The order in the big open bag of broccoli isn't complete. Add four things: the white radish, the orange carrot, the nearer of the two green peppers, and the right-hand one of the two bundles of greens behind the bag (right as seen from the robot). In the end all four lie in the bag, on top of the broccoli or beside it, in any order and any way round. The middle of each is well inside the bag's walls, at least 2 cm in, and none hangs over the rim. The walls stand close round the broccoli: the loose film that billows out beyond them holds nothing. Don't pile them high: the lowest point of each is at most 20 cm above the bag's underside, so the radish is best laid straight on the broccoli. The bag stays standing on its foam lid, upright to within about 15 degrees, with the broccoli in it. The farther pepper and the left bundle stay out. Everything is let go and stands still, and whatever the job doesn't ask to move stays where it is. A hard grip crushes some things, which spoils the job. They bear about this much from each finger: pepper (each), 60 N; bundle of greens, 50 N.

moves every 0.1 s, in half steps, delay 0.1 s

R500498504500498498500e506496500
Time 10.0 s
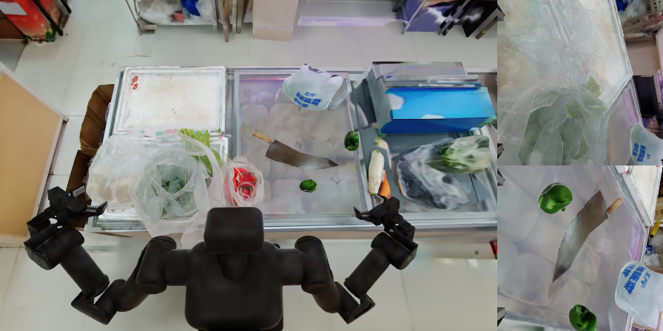C570 R625770312461557572587498549107e586754215 L357739309540559570586501450107e383746216

R499488514500494494500e520486501
R498478530497490488500e540472502
R493472545495484480500e560456504
R479470555493476476500e575440510
R466474562488470475500e583426517
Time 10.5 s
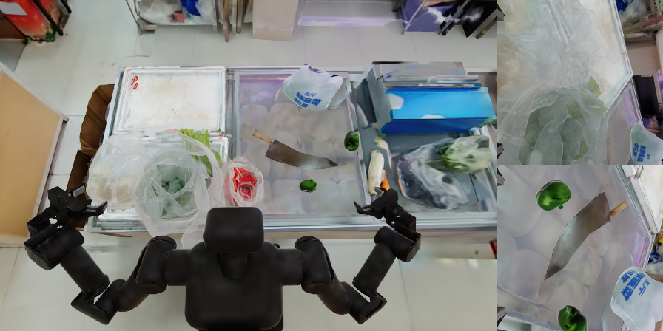C570 R623765319460562567582491556107e594747216 L357739309540559570586501450107e383746216

R450484565486468473500e586414529
R436498564484464473500e583404539
R421516555480462475500e577400551
R413530545478462475500e568398564
R406546530477462477500e554400573
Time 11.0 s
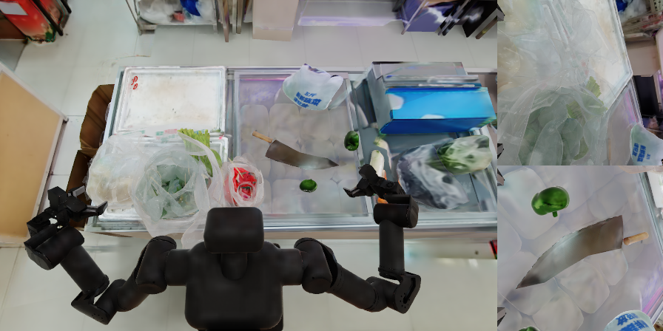C570 R609763335459578547559484579107e614726226 L357739309540559570586501450107e383746216

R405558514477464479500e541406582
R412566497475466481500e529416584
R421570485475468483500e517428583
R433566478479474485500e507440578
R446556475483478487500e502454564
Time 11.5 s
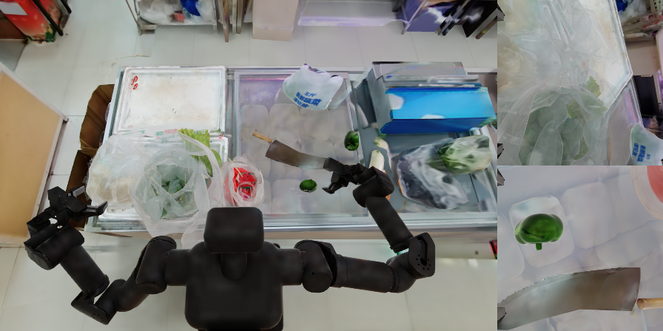C570 R587777337463591519532494595107e623705245 L357739309540559570586501450107e383746216

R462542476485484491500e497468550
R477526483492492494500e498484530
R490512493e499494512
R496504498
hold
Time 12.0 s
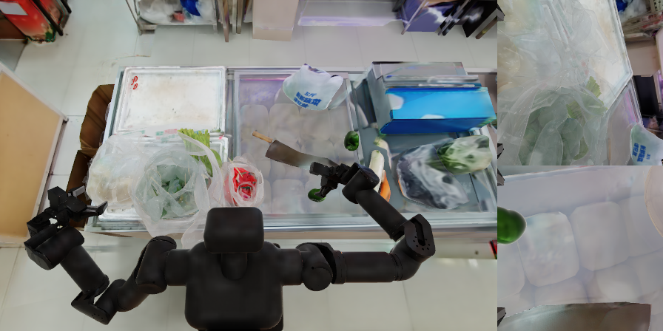C570 R580785332467594508523500597107e622699254 L357739309540559570586501450107e383746216

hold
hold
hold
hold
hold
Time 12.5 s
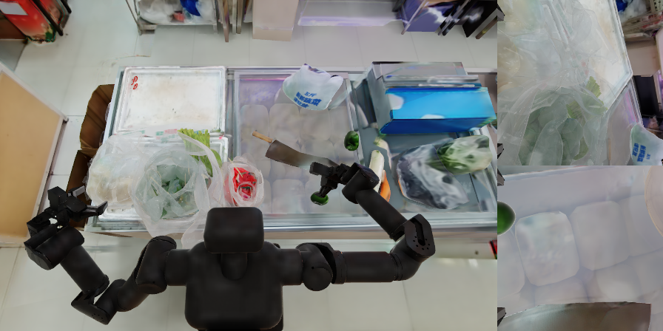C570 R580785333467594508523500597107e623699253 L357739309540559570586501450107e383746216

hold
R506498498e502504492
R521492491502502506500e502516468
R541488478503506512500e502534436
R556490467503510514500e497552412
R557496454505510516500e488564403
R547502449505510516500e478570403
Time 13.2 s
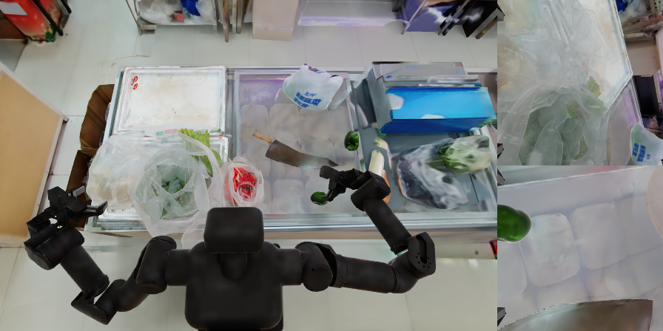C570 R587783329462592511525499597107e623705243 L357739309540559570586501450107e383746216

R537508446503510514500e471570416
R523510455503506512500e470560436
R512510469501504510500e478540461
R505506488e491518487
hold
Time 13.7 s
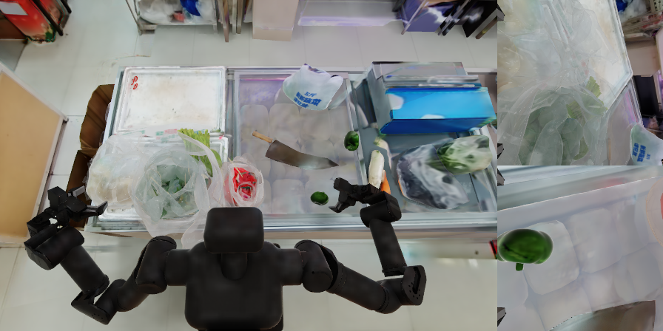C570 R595785317452587516531500595107e617719225 L357739309540559570586501450107e383746216

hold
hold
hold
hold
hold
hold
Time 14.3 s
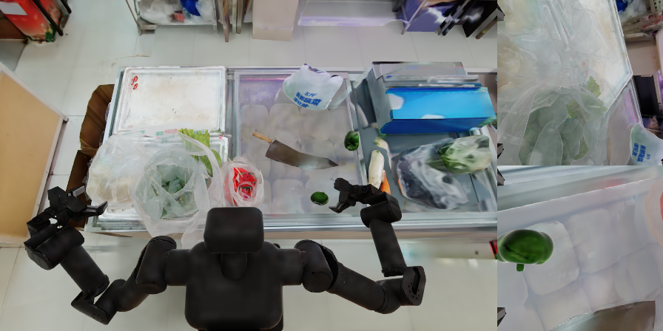C570 R595785317452586516531500595107e617720225 L357739309540559570586501450107e383746216

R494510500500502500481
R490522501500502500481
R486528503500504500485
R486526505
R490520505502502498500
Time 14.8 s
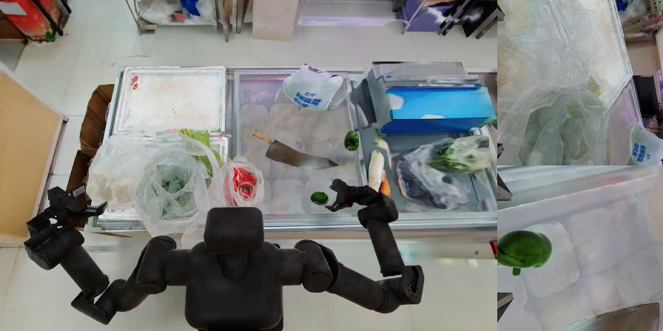C570 R593789317452586516532501595088e616720225 L357739309540559570586501450107e383746216

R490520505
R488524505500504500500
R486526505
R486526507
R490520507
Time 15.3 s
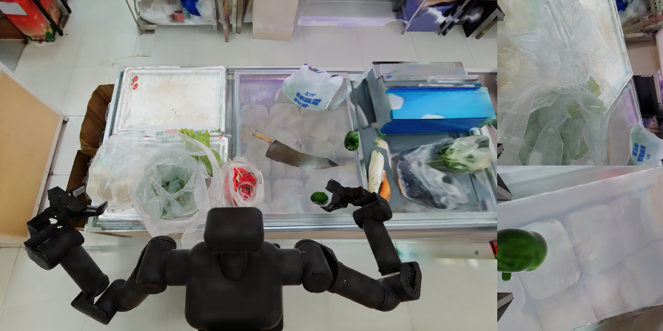C570 R590795318453587517534501594088e617721227 L357739309540559570586501450107e383746216

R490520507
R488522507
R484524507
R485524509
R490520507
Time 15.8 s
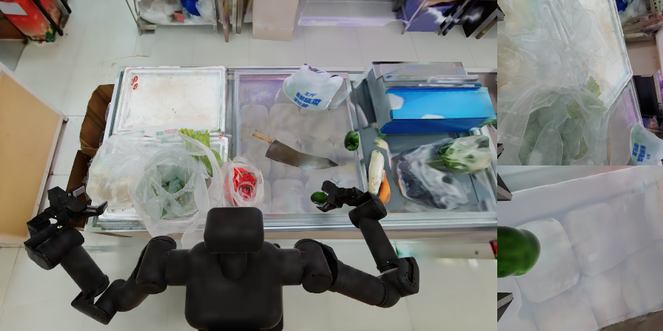C570 R587801319453587517534501594088e617722229 L357739309540559570586501450107e383746216

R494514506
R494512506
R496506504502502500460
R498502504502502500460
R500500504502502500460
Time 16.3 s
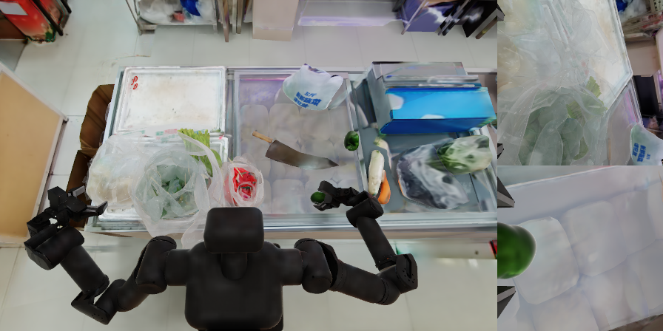C570 R586804319453587517534501594078e617723231 L357739309540559570586501450107e383746216

R498500502500500500460
R500502500500500500460
R500502500500500500460
R500502500500500500460
R498476500
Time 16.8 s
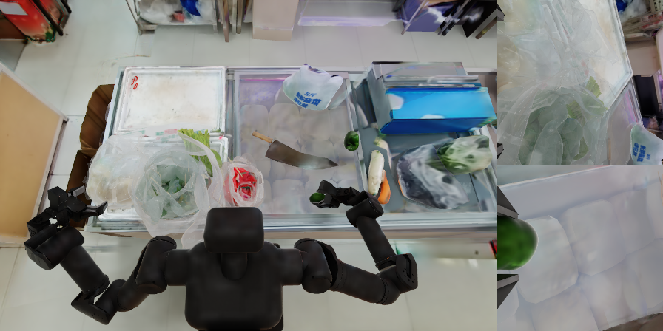C570 R586804320453586517534500594056e617722231 L357739309540559570586501450107e383746216

R498452500
R472426504502496500490
R448416503502492500490
R424416503502486502490
R416426505500486500490
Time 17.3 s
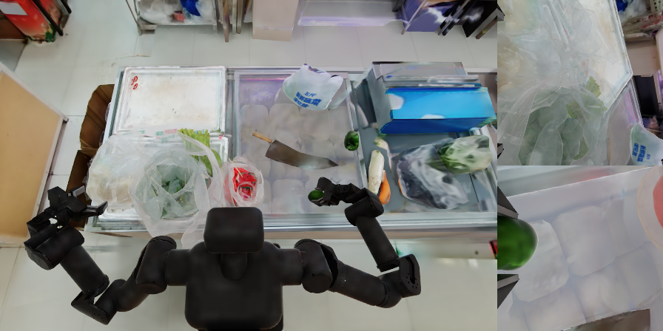C570 R579790320453587516532500595056e618720230 L357739309540559570586501450107e383746216

R410430505500484500490
R410428507502482500490
R412428509504484500490
R412428509504484498490
R412430509504484498490
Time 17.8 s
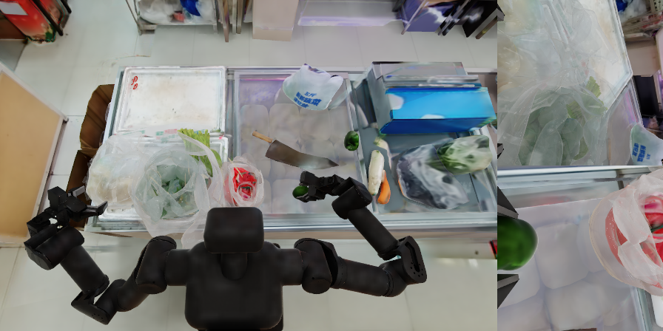C570 R557774320450586509521502598056e620711242 L357739309540559570586501450107e383746216

R414428509504484498490
R421428511504484498490
R427430512504484494490
R424436509502486494490
R416438505502484496490
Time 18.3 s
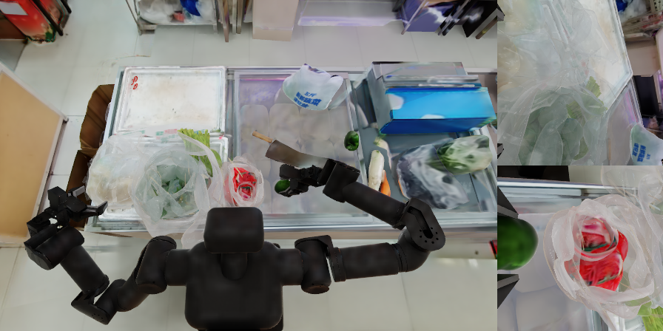C570 R535756321449586504509501600056e619679264 L357739309540559570586501450107e383746216

R450462505502490498490
R484486505
hold
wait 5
R500498508502500498490e496496504
R504498528504504494490e485486517
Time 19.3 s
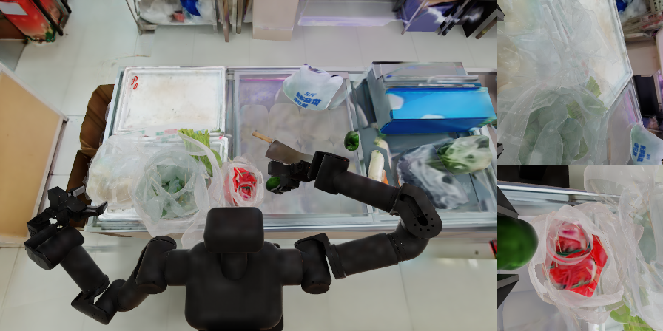C570 R526750322450587502504500600056e611667273 L357739309540559570586501450107e383746216

R503498556507510486490e468470538
R497494580509514479490e447460559
R477488592511512477490e428458576
R448486593513510477490e409464590
R409486582511506481490e390474599
